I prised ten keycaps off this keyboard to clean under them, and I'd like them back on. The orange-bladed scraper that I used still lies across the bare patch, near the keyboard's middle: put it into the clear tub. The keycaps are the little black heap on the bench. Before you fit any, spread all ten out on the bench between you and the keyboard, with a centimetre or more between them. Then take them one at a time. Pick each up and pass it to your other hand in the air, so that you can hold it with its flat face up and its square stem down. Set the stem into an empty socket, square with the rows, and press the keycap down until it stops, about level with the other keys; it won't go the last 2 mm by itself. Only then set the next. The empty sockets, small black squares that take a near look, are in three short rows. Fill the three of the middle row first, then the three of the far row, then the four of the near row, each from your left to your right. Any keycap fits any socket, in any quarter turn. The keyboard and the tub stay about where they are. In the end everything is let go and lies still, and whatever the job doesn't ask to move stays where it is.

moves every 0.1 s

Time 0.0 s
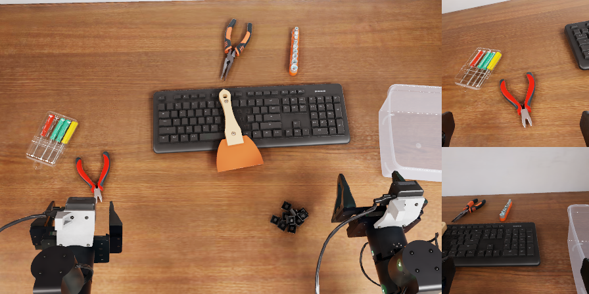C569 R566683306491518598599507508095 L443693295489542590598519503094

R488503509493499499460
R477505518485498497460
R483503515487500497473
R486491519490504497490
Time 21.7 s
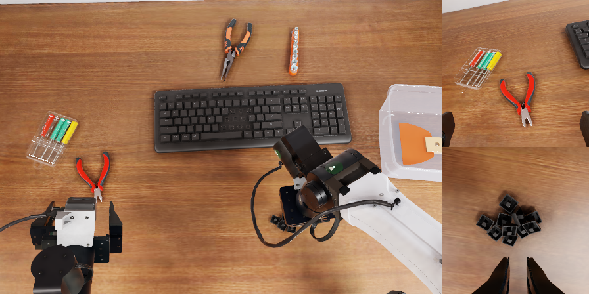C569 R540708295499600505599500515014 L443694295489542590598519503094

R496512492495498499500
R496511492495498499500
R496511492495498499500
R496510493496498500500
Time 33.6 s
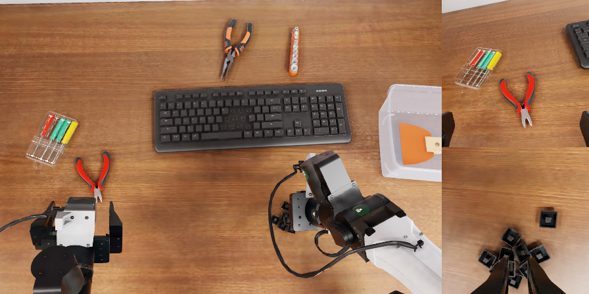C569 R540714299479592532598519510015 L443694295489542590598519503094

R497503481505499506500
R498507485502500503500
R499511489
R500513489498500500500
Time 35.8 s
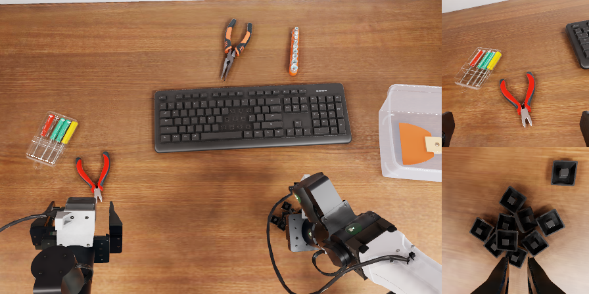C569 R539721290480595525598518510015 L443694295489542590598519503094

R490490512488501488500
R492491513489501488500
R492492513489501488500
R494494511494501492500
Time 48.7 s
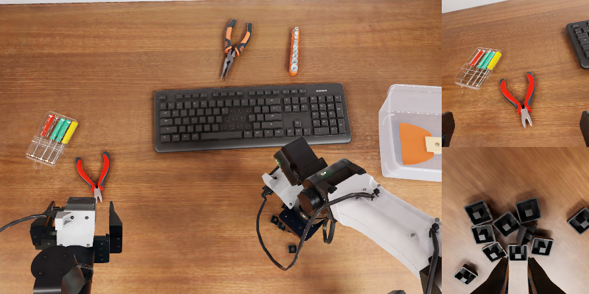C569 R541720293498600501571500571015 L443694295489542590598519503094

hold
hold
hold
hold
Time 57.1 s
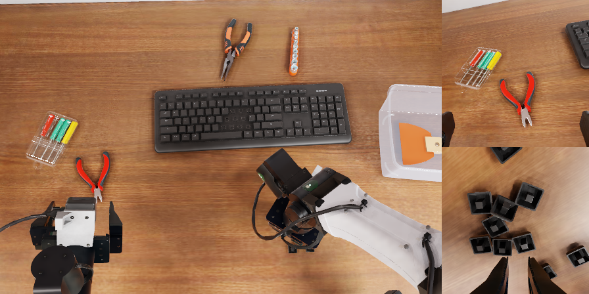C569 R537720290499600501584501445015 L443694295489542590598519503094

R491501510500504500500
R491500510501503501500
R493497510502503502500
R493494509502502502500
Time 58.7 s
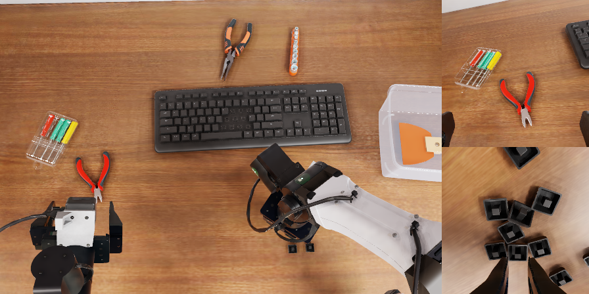C569 R535721292499600501582502443015 L443694295489542590598519503094

R499508499
R499509499498499498500
R499509499
R499507499
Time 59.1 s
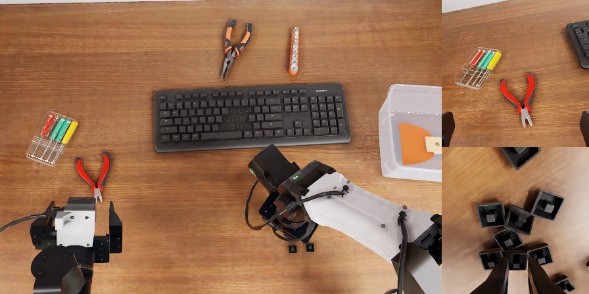C569 R535723292501600498582499443015 L443694295489542590598519503094

R498503499
R499501499
hold
hold
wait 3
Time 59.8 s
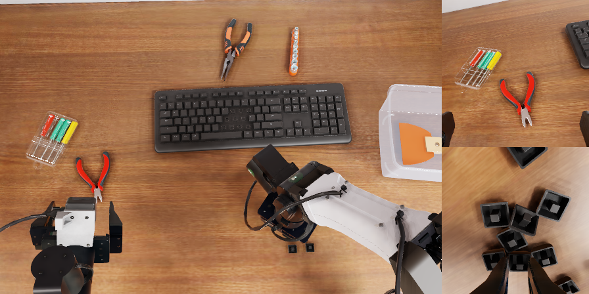C569 R534724292500600499582499443015 L443694295489542590598519503094

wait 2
R501501499
R501501499
R501501499
R502501499
R501501499499500499490
R501501499499500499490
hold
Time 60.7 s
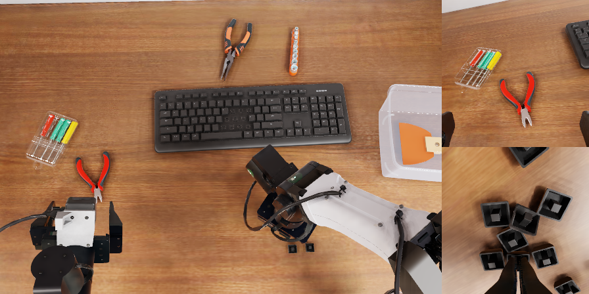C569 R534724292500600499582499443004 L443694295489542590598519503094

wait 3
R496493506503500502500
R490485513506500504500
R490476511506500504500
R491467508505499504500
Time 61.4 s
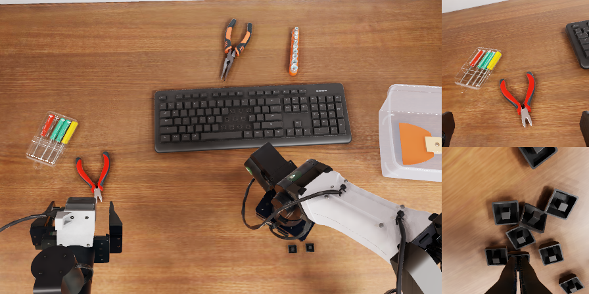C569 R533722293500600500583500444004 L443694295489542590598519503094

R492470501505492504500
R491477498506485504500
R492485492505479504500
R495489488505476503500
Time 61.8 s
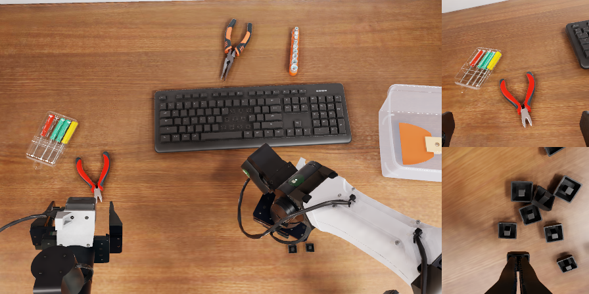C569 R530716291497600503590504456004 L443694295489542590598519503094

R497493483504475502500
R499496480503474501500
R499497481503474501500
R499497482503474501500
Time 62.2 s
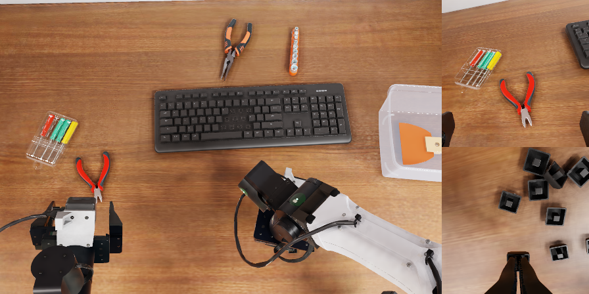C569 R529716286496600503597505477004 L443694295489542590598519503094

R499500483502475500500
R499505485501476500500
R500509490500484499500
R500510495499490498500
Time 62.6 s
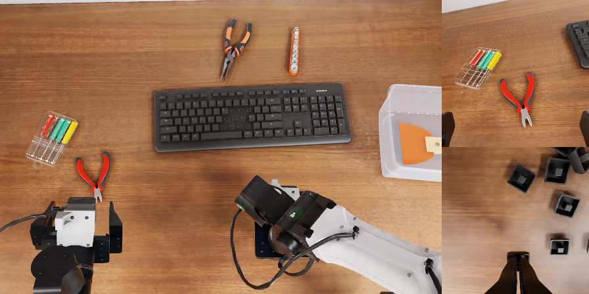C569 R529718281497600502600503500004 L443694295489542590598519503094

R500510497499495498500
R501511498498497498500
R501509499499498498500
R502509498
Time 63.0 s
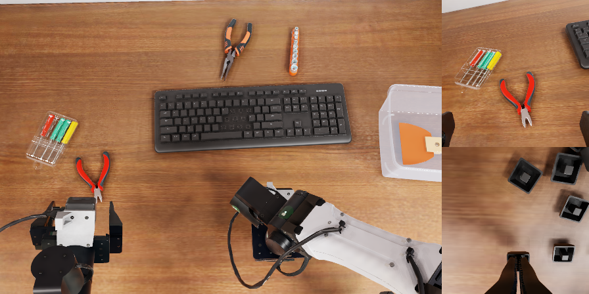C569 R528721280500600500600500502004 L443694295489542590598519503094

R501509499499499498500
R502507499
R502505499
hold
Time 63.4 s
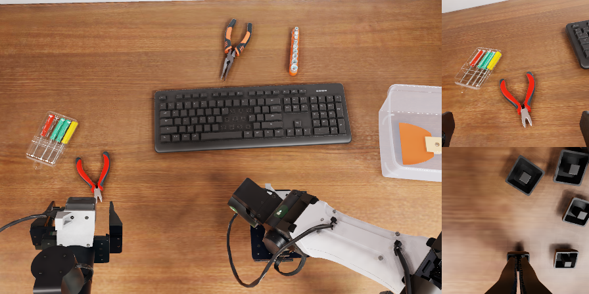C569 R529723280502600498600498503004 L443694295489542590598519503094

hold
hold
R501500500500499501512
R501500499500499500512
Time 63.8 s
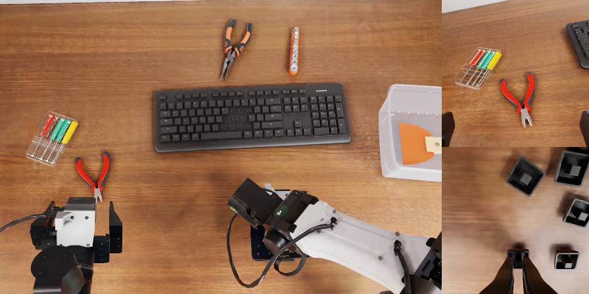C569 R529723280501600498600499503012 L443694295489542590598519503094

R501500499500499500507
hold
hold
hold
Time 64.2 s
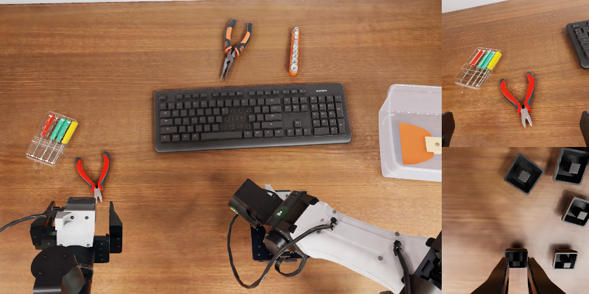C569 R529724280502600498600498504015 L443694295489542590598519503094

R493491506503500504500
R486484512505500507500
R488476513505499506500
R490470514504497505500
R494474517504490504500
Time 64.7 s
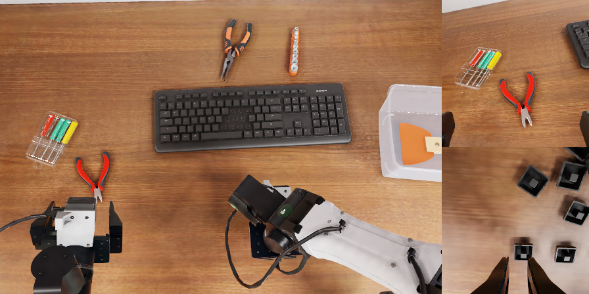C569 R527719282498600501600502507015 L443694295489542590598519503094

R497481519504483503500
R502488520503478501500
R503490520503474500500
R503492521503473500500
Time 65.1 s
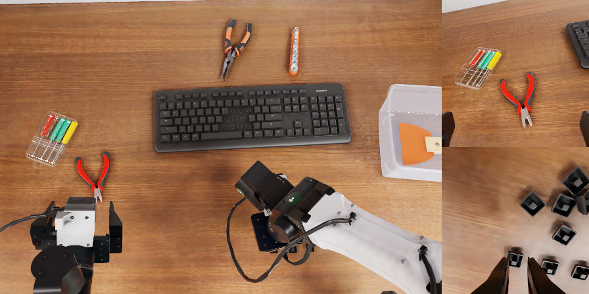C569 R528716286497600503596502526015 L443694295489542590598519503094

R504493521503472500500
R505495522503471499500
R505496521502471499500
R504496521502471499500
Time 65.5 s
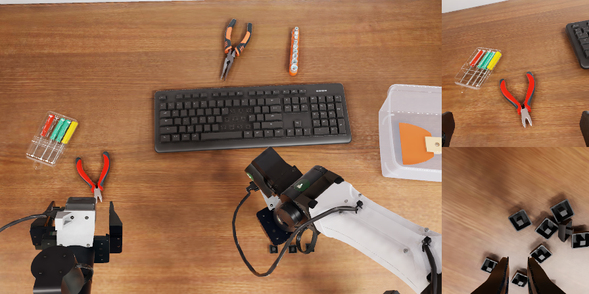C569 R531716290497600504588501548015 L443694295489542590598519503094

R504495522502471499500
R504495522503471499500
R504495522503471499500
R504496521503471499500
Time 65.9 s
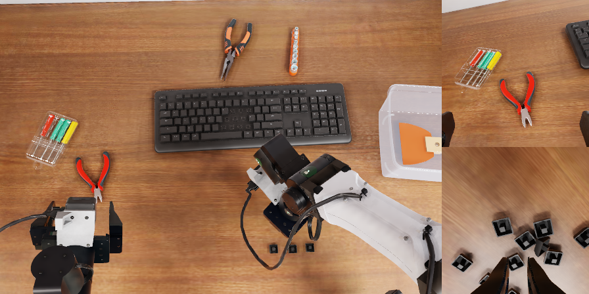C569 R534716295498600504568499573015 L443694295489542590598519503094

R502497521503471500500
R500501518501478500500
R498504514500486500500
R497506511499492500500
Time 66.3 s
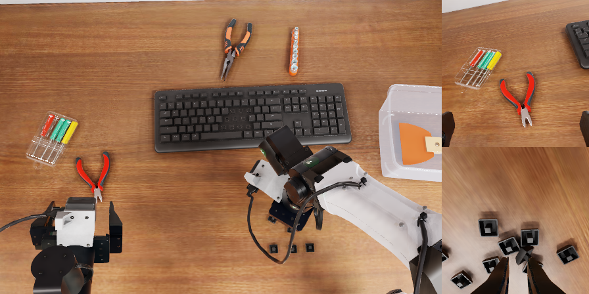C569 R536718298499600503552498586015 L443694295489542590598519503094

R497505510499496500500
R498504511499498500500
R497504511499499500500
R497503511
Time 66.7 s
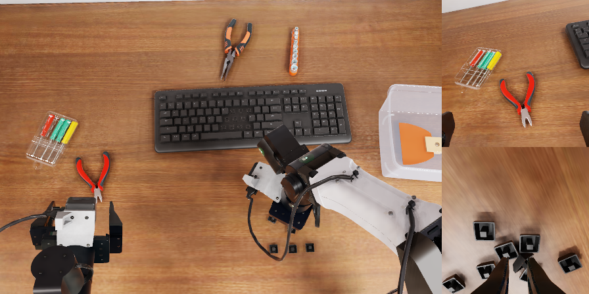C569 R536721298501600500549499587015 L443694295489542590598519503094

R496500510
R496498510
R496497510
R496497509
R496497509
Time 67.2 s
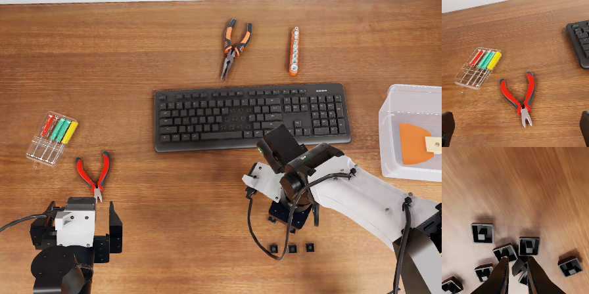C569 R536721298501600500548500588015 L443694295489542590598519503094

R496497509
R497497507
R498498504
hold
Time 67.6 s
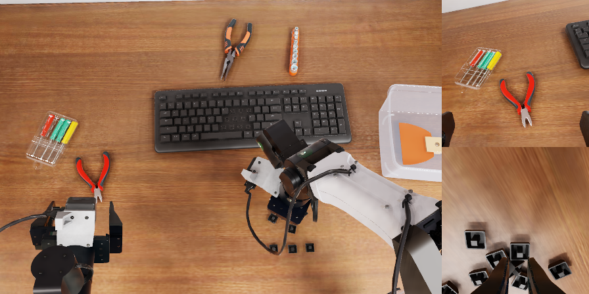C569 R535720301500600502549499587015 L443694295489542590598519503094

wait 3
R501503500499499500500
R502506500498499499500
R502509500497498499500
R501506500
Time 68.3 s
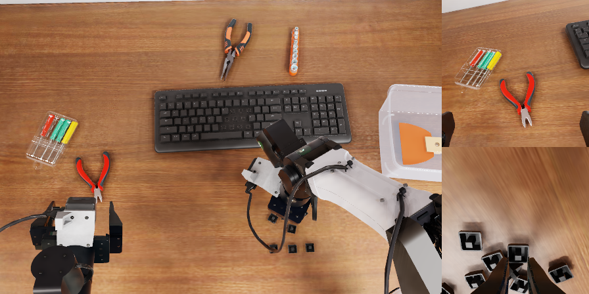C569 R536723300501600499548500587015 L443694295489542590598519503094

R500506500
R499506501499499500500
R499506499
R499504498
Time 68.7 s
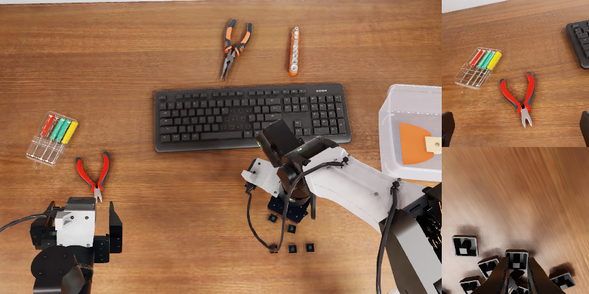C569 R536724301502600498548501588015 L443694295489542590598519503094

hold
hold
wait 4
R499501499500500501491
R500501499500500501491
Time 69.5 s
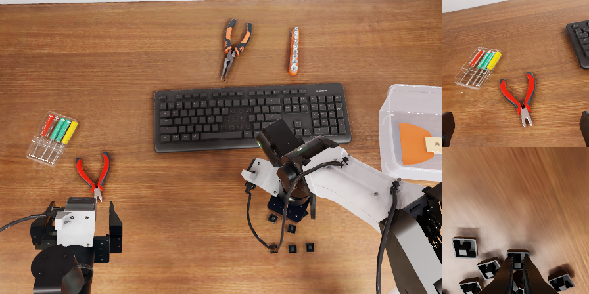C569 R536724301501600498548501588007 L443694295489542590598519503094

hold
R501501497
R501501497
R501501497
R496493505503500502500
R492485512506500504500
R490475511506499504500
R489466509505498504500
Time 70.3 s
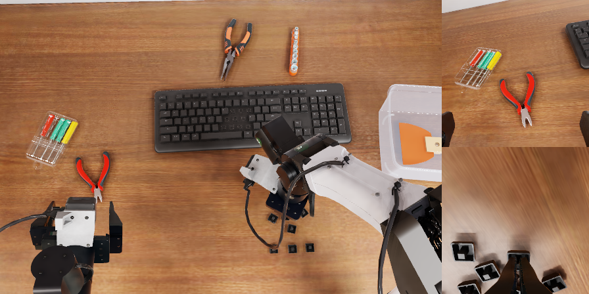C569 R535722303500600500548500588004 L443694295489542590598519503094

R485469503505491503500
R480478497504483503500
R477487491503477501500
R476489489502475501500
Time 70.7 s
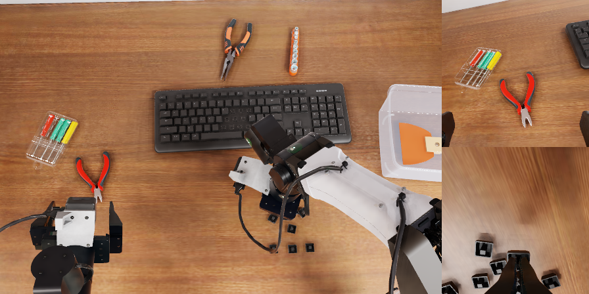C569 R530718302498600503536498593004 L443694295489542590598519503094

R475490489503475501500
R475491489502474501500
R478497490501476500500
R480501492501478499500
